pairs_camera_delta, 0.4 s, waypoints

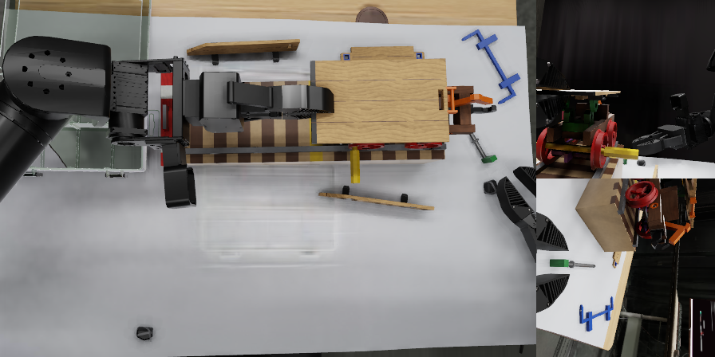R 365 3 696, -55 -79 26, 83 -55 10, 24. L 64 -90 556, 100 -1 -3, 3 10 100, 4. Camera 699, 9 -7 -99

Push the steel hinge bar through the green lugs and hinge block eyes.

R: position x=-1 y=+0 z=+0 rotation rx=+0.0 ry=+0.0 rz=+0.1 grip=-1 | L: position x=+1 y=-5 z=-8 rotation rx=-2.5 ry=+0.3 rz=+0.2 grip=-4
